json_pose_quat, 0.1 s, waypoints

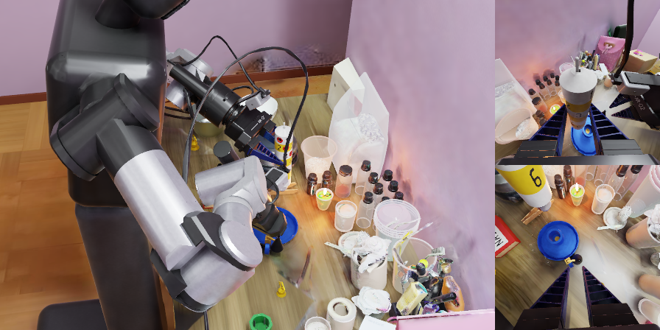R 285 -109 96, 37 35 -86, 72 -70 2, 26. L 333 8 214, 72 -61 -35, -64 -77 1, 40. Camera 104 -983 1110, 11 73 -67, 99 -14 0
{"right": {"position": [0.285, -0.109, 0.096], "rotation": [0.092, -0.888, -0.378, -0.247], "gripper": 0.026}, "left": {"position": [0.333, 0.008, 0.214], "rotation": [0.199, 0.772, -0.279, 0.535], "gripper": 0.040}}

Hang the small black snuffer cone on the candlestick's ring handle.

{"right": {"position": [0.259, -0.112, 0.091], "rotation": [0.127, -0.865, -0.405, -0.270], "gripper": 0.027}, "left": {"position": [0.316, -0.014, 0.192], "rotation": [0.205, 0.777, -0.275, 0.528], "gripper": 0.000}}
